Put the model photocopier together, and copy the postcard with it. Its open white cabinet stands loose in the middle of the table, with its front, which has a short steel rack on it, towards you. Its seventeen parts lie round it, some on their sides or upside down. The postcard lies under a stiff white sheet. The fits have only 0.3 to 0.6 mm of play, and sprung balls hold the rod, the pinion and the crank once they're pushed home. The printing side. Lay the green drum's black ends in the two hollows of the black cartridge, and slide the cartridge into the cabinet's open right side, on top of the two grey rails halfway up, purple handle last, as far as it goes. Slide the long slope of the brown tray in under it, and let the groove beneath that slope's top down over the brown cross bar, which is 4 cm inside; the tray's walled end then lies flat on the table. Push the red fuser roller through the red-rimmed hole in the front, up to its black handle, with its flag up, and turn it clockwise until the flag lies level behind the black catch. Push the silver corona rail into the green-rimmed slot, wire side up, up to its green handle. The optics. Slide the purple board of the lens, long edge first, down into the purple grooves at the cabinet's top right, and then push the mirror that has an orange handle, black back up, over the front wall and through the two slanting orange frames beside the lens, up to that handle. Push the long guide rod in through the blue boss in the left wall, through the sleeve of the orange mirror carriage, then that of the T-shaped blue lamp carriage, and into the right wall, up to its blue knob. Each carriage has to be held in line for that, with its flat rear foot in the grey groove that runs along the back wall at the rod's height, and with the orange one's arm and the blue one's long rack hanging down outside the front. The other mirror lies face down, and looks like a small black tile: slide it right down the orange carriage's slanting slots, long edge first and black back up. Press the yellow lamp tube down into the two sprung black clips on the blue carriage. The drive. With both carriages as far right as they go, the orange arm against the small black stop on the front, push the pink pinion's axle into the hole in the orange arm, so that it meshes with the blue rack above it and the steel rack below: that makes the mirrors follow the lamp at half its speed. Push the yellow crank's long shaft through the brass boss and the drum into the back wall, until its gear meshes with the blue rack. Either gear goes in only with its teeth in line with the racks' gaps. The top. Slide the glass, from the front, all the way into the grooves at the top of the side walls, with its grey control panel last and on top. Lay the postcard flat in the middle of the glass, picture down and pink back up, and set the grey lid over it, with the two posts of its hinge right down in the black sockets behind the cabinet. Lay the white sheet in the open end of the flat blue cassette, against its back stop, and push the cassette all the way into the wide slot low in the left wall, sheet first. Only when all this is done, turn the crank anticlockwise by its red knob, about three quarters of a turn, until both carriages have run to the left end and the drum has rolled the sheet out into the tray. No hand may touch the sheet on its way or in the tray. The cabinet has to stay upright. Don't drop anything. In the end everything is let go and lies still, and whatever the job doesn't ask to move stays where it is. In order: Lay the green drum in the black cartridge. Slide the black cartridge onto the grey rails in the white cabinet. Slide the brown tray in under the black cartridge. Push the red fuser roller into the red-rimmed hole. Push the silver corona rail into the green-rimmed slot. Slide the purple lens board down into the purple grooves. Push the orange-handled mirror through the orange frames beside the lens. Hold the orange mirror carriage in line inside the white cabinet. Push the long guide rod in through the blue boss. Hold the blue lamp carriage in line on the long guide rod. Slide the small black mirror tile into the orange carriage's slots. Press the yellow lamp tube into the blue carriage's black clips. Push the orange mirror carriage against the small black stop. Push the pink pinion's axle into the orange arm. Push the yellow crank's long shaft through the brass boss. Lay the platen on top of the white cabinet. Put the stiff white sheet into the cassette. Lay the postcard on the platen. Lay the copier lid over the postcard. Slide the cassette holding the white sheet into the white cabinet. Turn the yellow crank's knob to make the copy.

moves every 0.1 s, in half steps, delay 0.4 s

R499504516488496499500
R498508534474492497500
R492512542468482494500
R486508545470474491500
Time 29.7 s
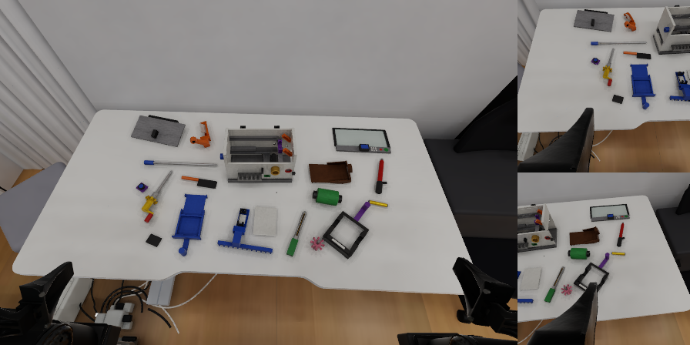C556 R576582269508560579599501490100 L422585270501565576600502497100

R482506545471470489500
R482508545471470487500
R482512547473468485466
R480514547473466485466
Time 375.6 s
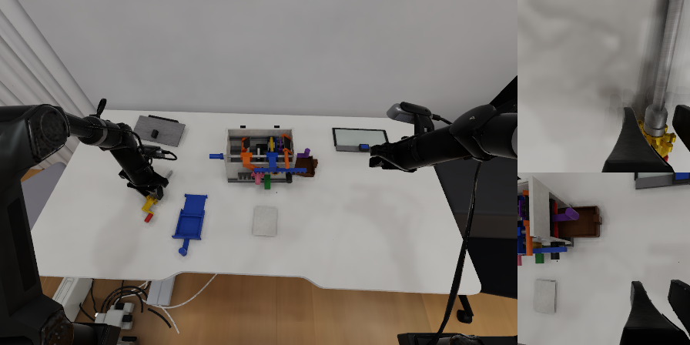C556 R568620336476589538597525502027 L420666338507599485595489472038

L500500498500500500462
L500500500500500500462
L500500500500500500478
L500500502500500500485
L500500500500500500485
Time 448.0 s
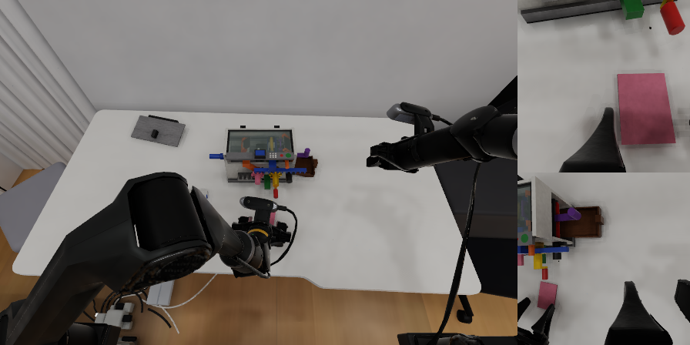C556 R568620336475589539597526502039 L501664318509577563599501483068

L505514514
L505516516
L503512512
L502506510
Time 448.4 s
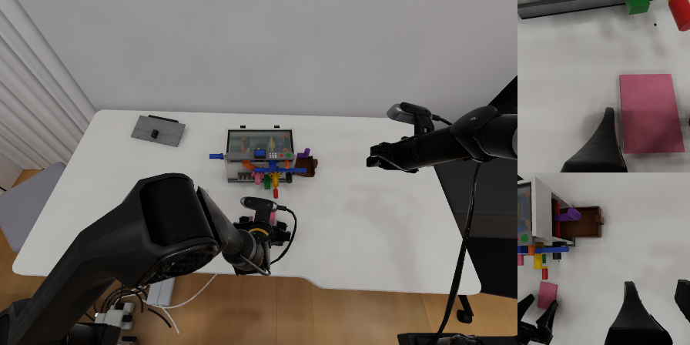C556 R568620336475589539597526502039 L501666319510577563599501483067

L500504506
L500502506
L500502506
L500502506
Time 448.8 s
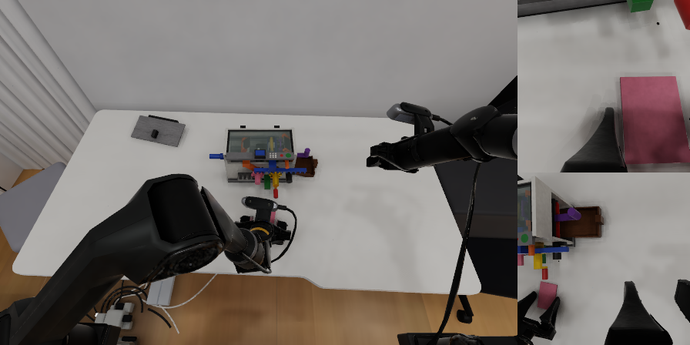C556 R568620336475589539597526502039 L502668320510577563599501483067

L500502504
hold
hold
L500502498500502500495
L500502498500502500495
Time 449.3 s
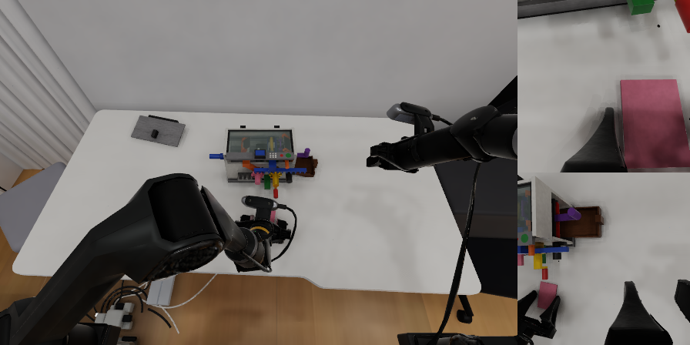C556 R568620336475589539597526502039 L502668321510577564599501484067

L500502498498500500491
L498502498498500500491
L498502498498500500491
L498502498498500500491
L498502498498500500491
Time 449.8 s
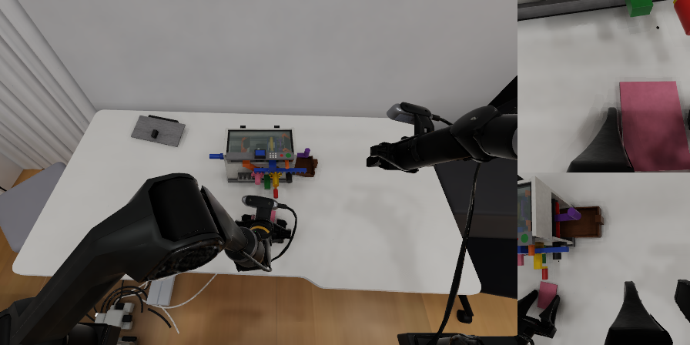C556 R568620336475589539597526502039 L502668321510576564599501483061

L498502498498500500491
L500502496498500500495
L500502496498500500495
L500502498500500500495
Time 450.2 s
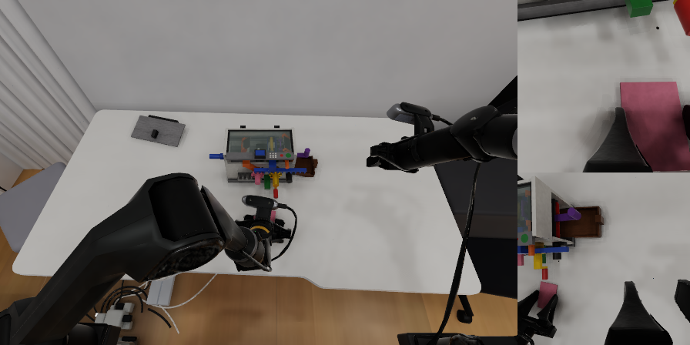C556 R568620336475589539597526502039 L502668321510576564599501483051

L498502498500500500506
hold
hold
L498466498
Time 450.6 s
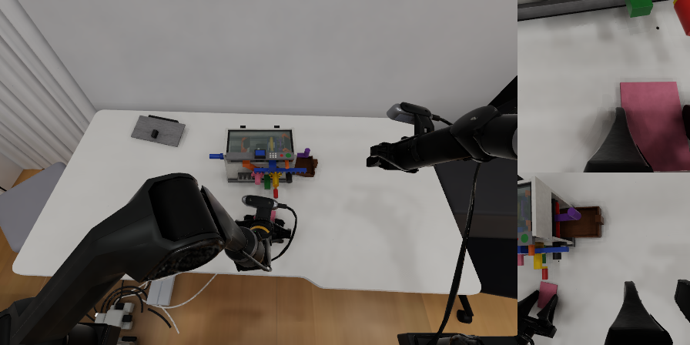C556 R568620336475589539597526502039 L502668321510576564599501483051

L498432500
L502392504502502492500
L507364514507504486500
L505354524507508482500
L503352530505512480500
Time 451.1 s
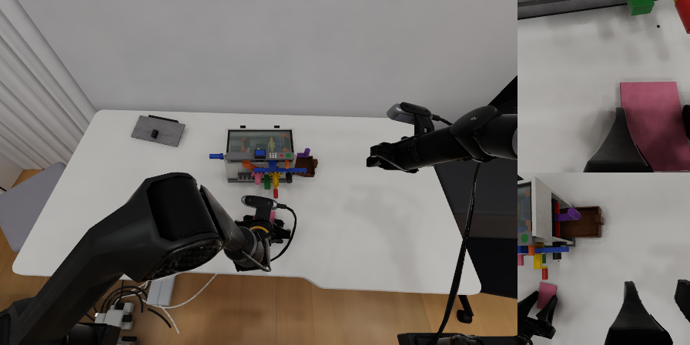C556 R568620336475589539597526502039 L501667320510577563599501483051

L504356542501522480500
L503360554499530480500
L503382562499542488500
L503400564500548494500
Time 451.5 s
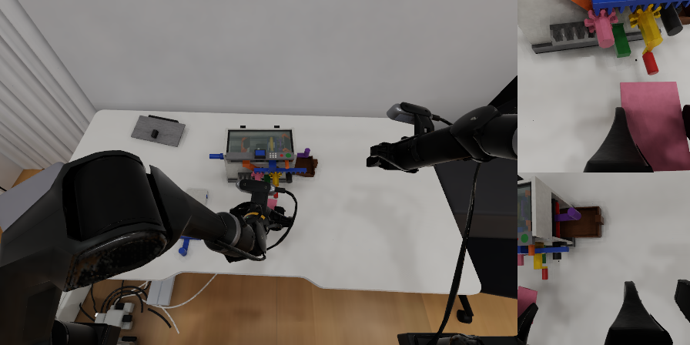C556 R568620336475589539597526502039 L502644322519576562598491481051

L507426566502552498500
L509440564504554500500
L509456560506554500500
L507468558508554502500
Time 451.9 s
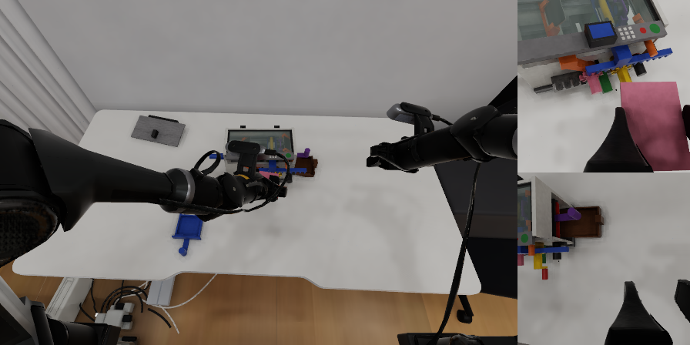C556 R568620336475589539597526502039 L501628331534576555593482468051

L507482554508554502500
L504490552508552502500
L504494550508552502500
L504496548510552504500
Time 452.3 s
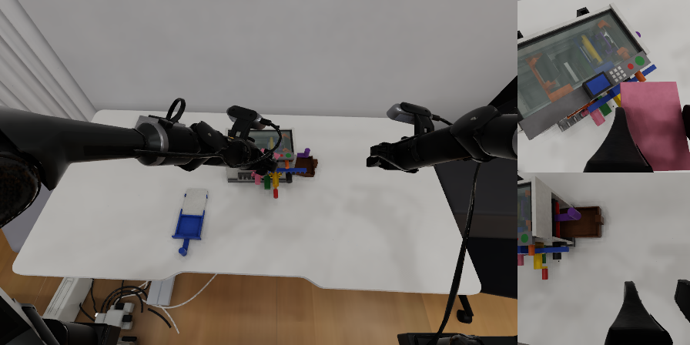C556 R568620336475589539597526502039 L501621341549576543580480444051

L504496546512552503500
L502496544514552503500
L502498544516552503500
L502498542516550503500
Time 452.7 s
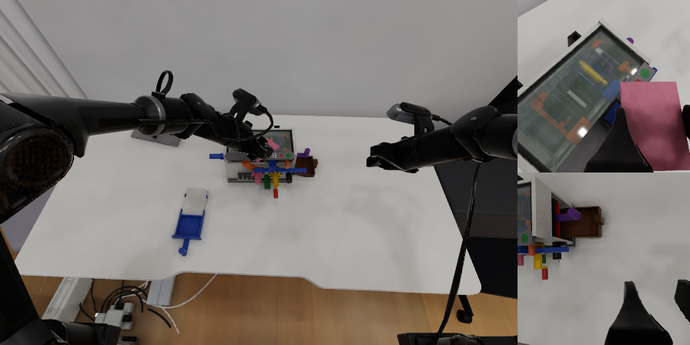C556 R568620336475589539597526502039 L501621351559576527559481422051

L502498540518550503500
L502496540520550503500
L502500538522548503500
L502502536524544503500
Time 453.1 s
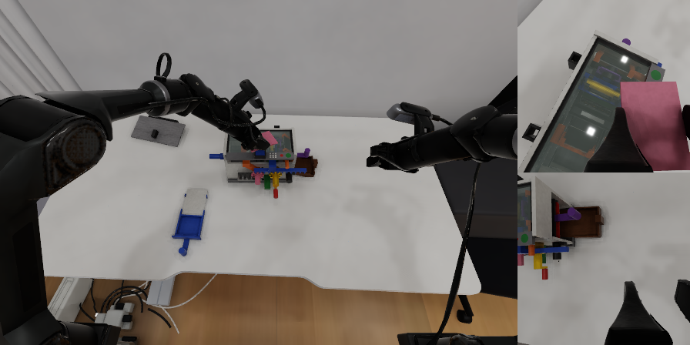C556 R568620336475589539597526502039 L500623359564576513536486408051

L501498524518530501500
L503502514512518499500
L504504510508508498500
L506506508508506498500
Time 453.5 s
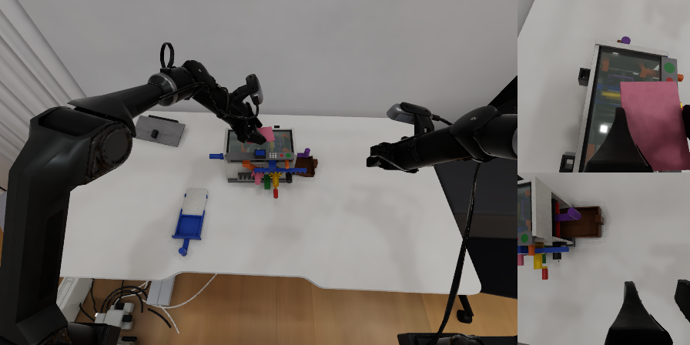C556 R568620336475589539597526502039 L500625364564576504513494401051

L506504510508504498500
L509502512508502498500
L509502512508502498500
L509500514508502496500
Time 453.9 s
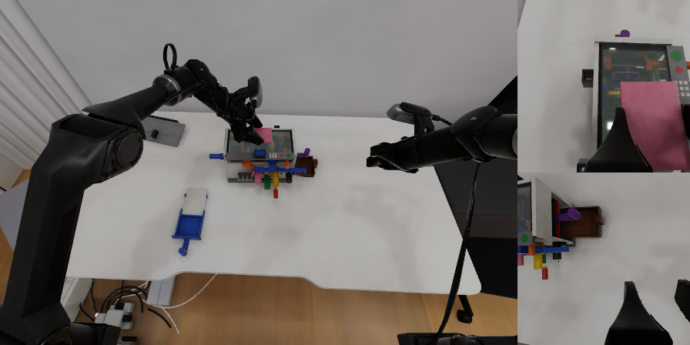C556 R568620336475589539597526502039 L500628366564577500504497400051

L509494516510500496500
L509488516510500496500
L509484516510498496500
L509484514508498496500
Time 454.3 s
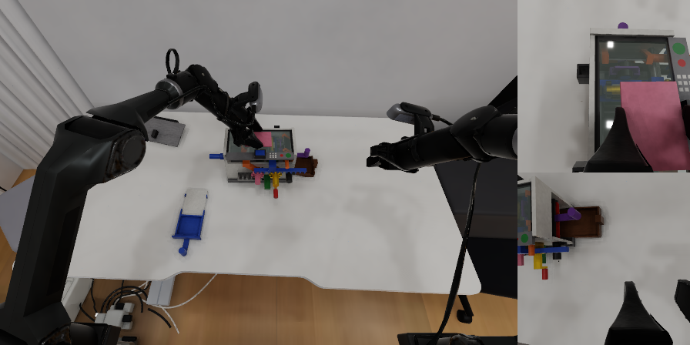C556 R568620336475589539597526502039 L500632365563577498501497400051

L509484514508498496500
L509484514508498496500
L509486512506498496500
L506488508
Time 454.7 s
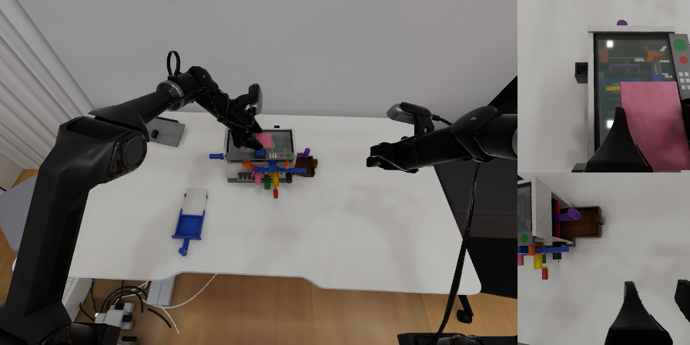C556 R568620336475589539597526502039 L500632365563577499501498400051

L504490504
L504492504
L502492502
L502492502
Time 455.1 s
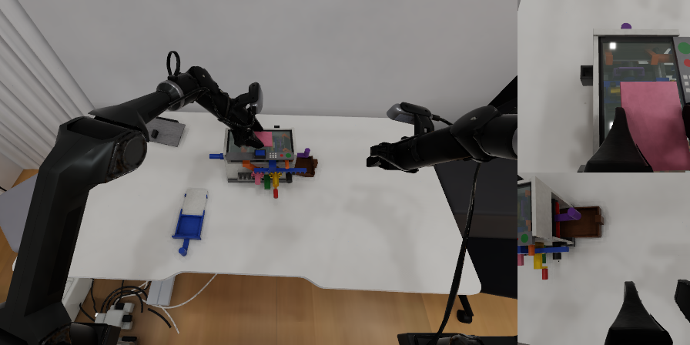C556 R568620336475589539597526502039 L500632366564577500502499400051

L502494502
hold
hold
hold
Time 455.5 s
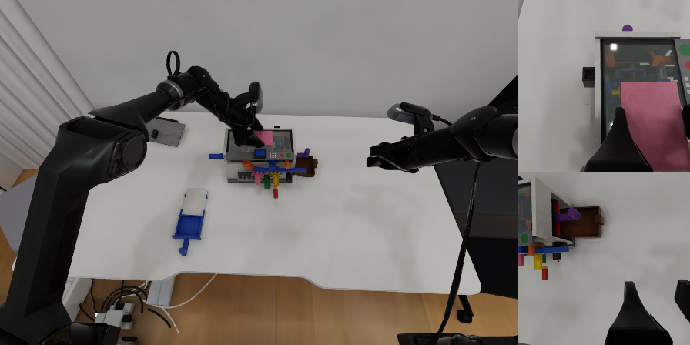C556 R568620336475589539597526502039 L500631367565576501502500400051

hold
L502506498
L502514498
L502516498
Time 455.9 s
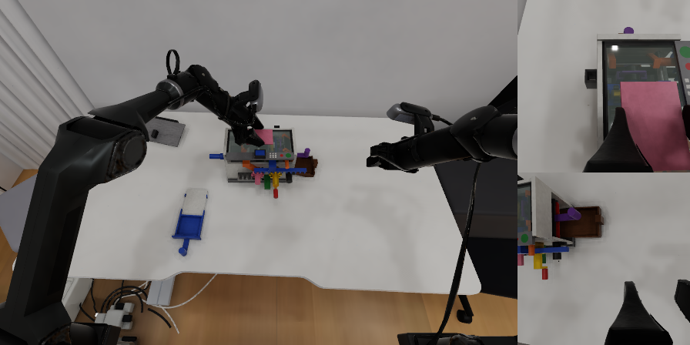C556 R568620336475589539597526502039 L501631367565576502502501400051

L504520496
L504528494
L502532492
L502530492
L500528490
L500526490
L500524490
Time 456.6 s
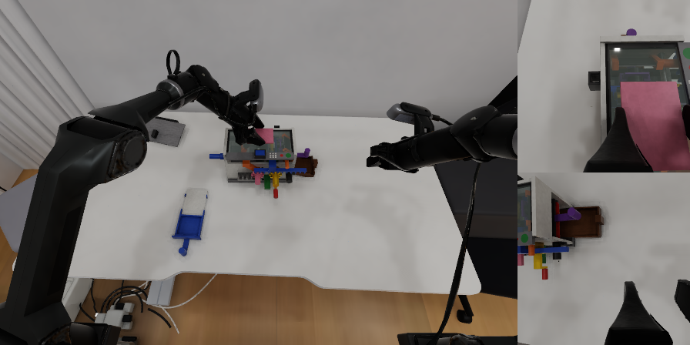C556 R568620336475589539597526502039 L501631368565576503502503400051

L500524490
L500522492
L500514494
L500506498
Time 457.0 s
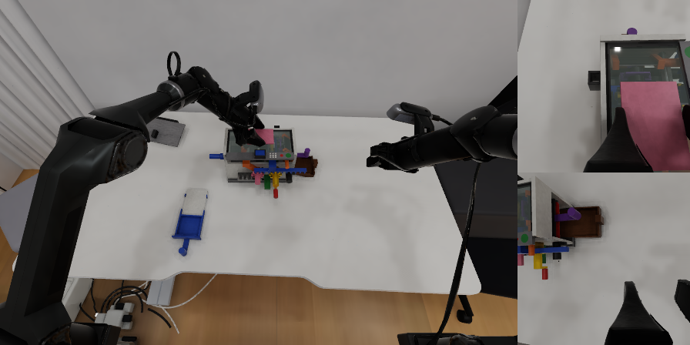C556 R568620336475589539597526502039 L501631368565576503502503400051

hold
hold
hold
L500498500500500500514
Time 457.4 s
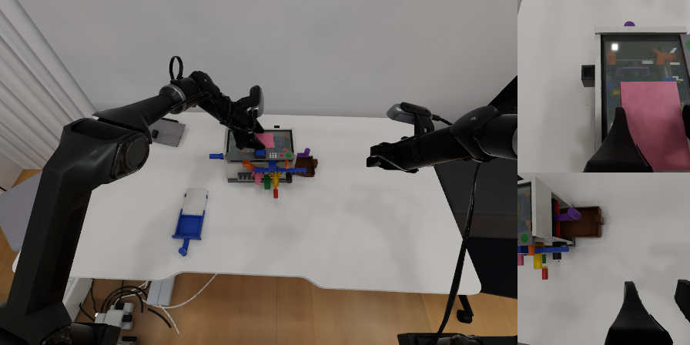C556 R568620336475589539597526502039 L501634367565576502502501400051

L500498500500500500509
hold
hold
hold
hold
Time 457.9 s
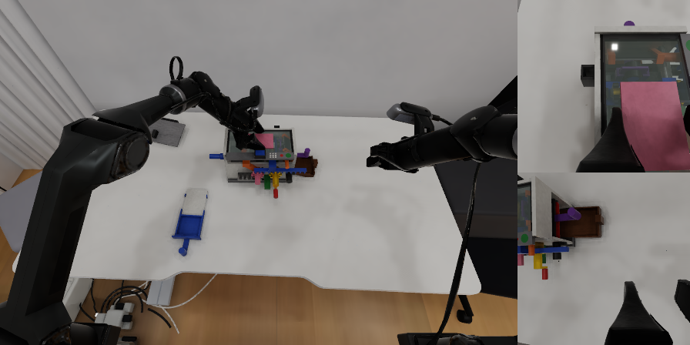C556 R568620336475589539597526502039 L501634367565576502502501400062

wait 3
L500490500
L500482500
L482458501
L466432500
L438438507500490502500
L417460514498480502500
L419486518496478502500
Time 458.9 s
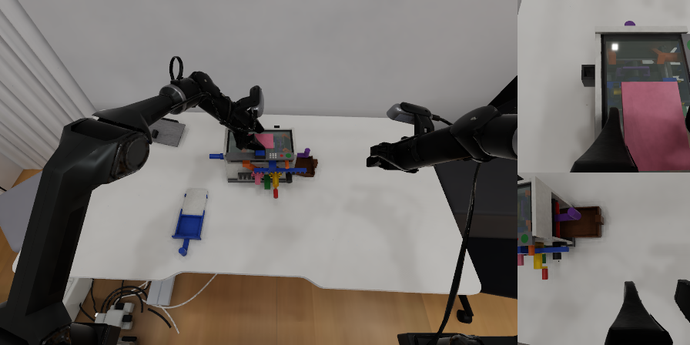C556 R568620336475589538597526502039 L501634367565576502502501400061

L419502524498472502495
L417506530500468502495
L427504529502468502491
L423504532502468502491
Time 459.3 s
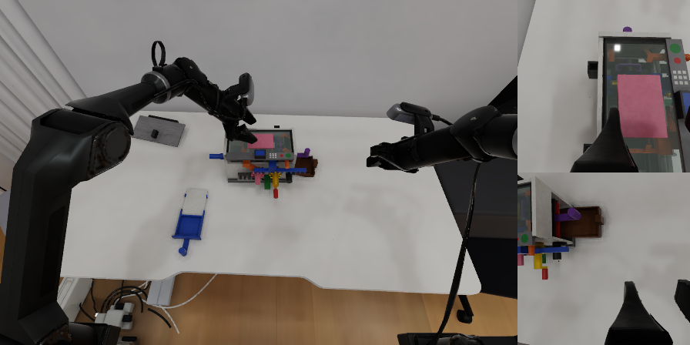C556 R568620336475589538597526502039 L492626367564576505508500400061

L418506534502466500491
L423504530500468500491
L419508530500466500491
L417510530500466502492
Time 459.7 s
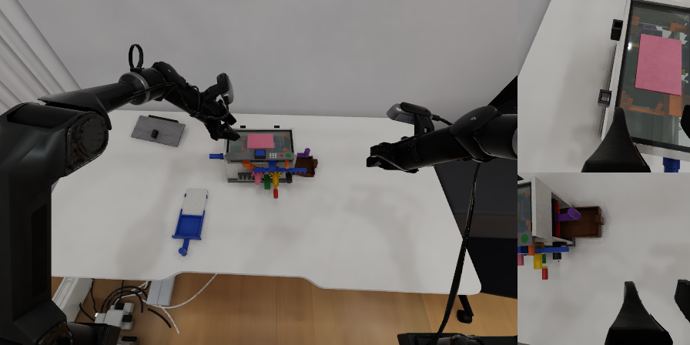C556 R568620336475589538597526502039 L481628370562577513522499403051

L423508528502468502500
L421510530500466500500
L417512530500464500500
L421512528500466500500
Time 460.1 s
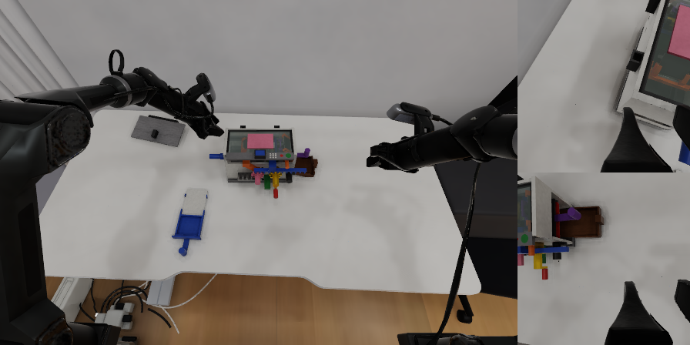C556 R568620336475589538597526502039 L468631375557578525541499409036

L419516528500466502500
L417518528500464502500
L421520526500466500500
L417528526498466500500
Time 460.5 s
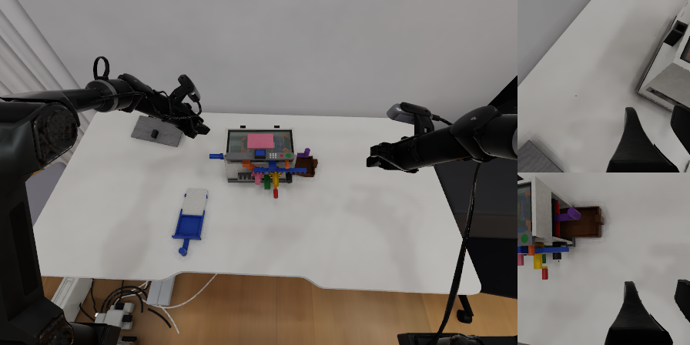C556 R568620336475589538597526502039 L457634379552578533554499416035

L415534526496464500500
L419538522496466500500
L417536524498466500500
L415536526498466500500
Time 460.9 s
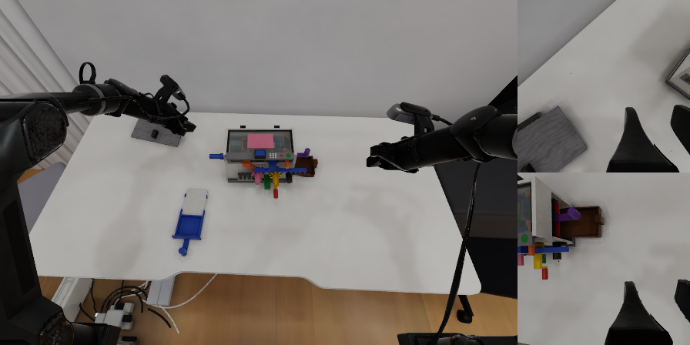C556 R568620336475589538597526502039 L444636384544578544570501428035

L419534526498466500500
L417534528498464502500
L417534530500466502500
L419532528500468502500
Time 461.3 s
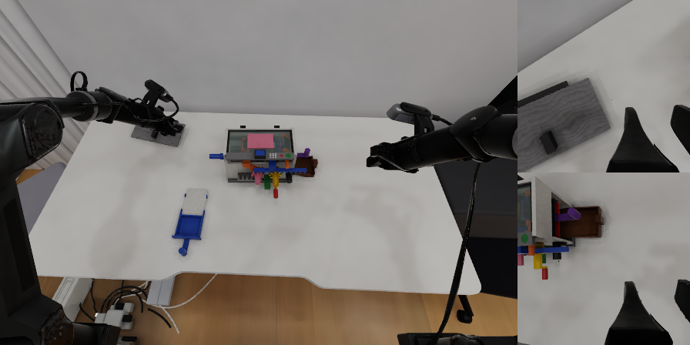C556 R568620336475589538597526502039 L432643386535580549581500442035

L439522519500478502500
L447518515500480502500
L453516514500484502500
L455514514500484502500
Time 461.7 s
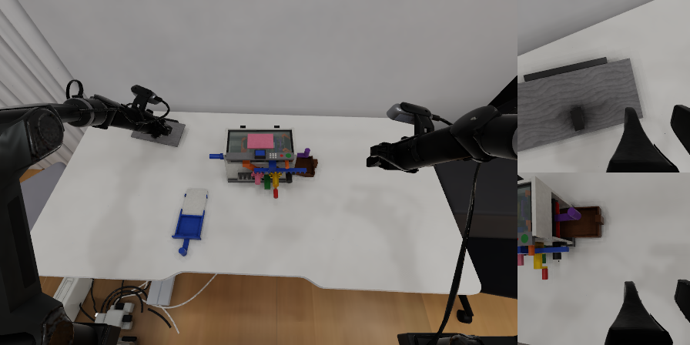C556 R568620336475589538597526502039 L420649390526580554590500457035

L457514512500486504500
L461510512500488504500
L466508510502490504500
L468508510502490502500
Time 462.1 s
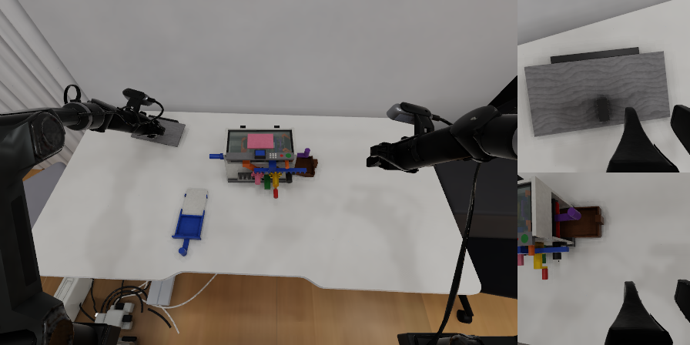C556 R568620336475589538597526502039 L414652392521581555594499466035

L468508508500490502500
L468508510500490502500
L470506507500490502500
L476502507502494502500
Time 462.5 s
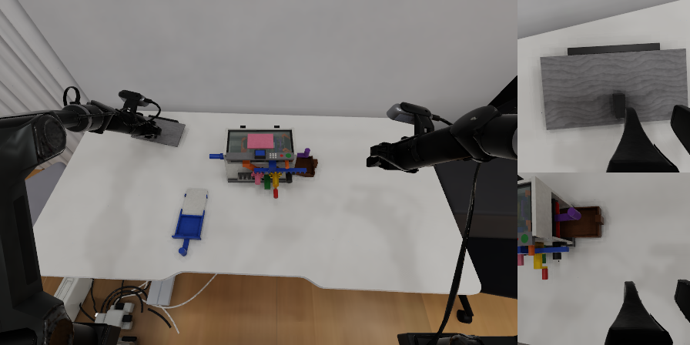C556 R568620336475589538597526502039 L411654393517581556595500470035

L480500505
L484498505
L484496505
L484496505
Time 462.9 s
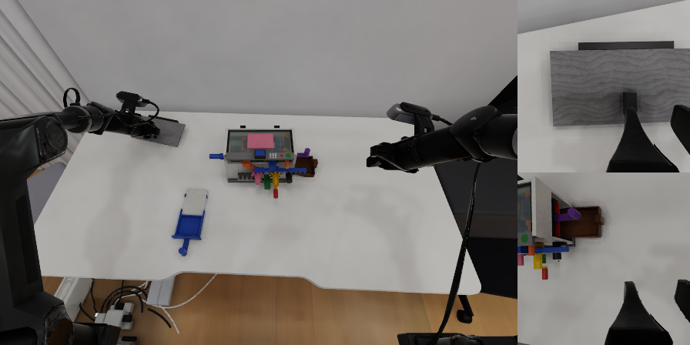C556 R568620336475589538597526502039 L409655394515581556597500474035

L486498505
L488498503
L492500502
hold
